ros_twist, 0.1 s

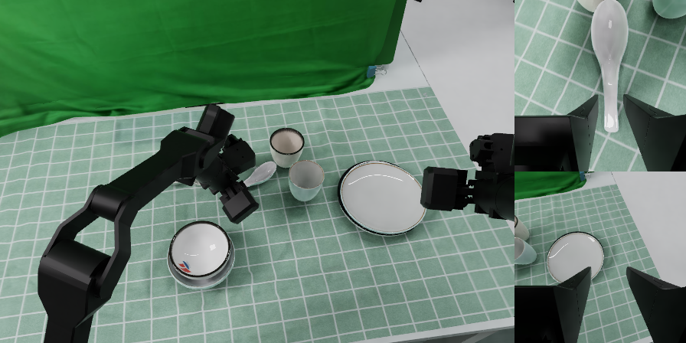R 285 -370 202, 60 -15 -78, -23 -97 0, 42. L 448 3 19, 22 -36 -91, -91 -42 -5, 29. Camera -20 13 758, 56 -7 -82, -12 -99 0

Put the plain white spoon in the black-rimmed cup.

right_twist: {linear: {x: 0.000, y: 0.000, z: 0.000}, angular: {x: 0.00, y: 0.00, z: 0.00}}
right_gripper: {position: 0.042}
left_twist: {linear: {x: -0.006, y: 0.004, z: 0.008}, angular: {x: -0.04, y: -0.01, z: -0.01}}
left_gripper: {position: 0.000}
